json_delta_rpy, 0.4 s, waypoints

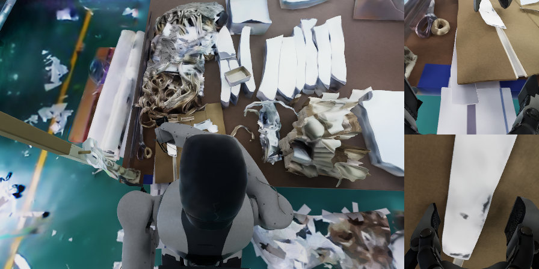R 387 210 25, 20 7 -98, 39 -92 1, 87. L 99 264 71, 99 0 -17, 0 -100 1, 121. Camera 22 9 1166, 33 2 -94, 3 -100 -1

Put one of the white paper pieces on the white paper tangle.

{"right": {"position": {"x": -0.9, "y": 0.5, "z": -4.8}, "rotation": {"roll": 0.0, "pitch": 0.1, "yaw": 0.0}}, "left": {"position": {"x": 0.0, "y": 0.1, "z": 0.0}}}
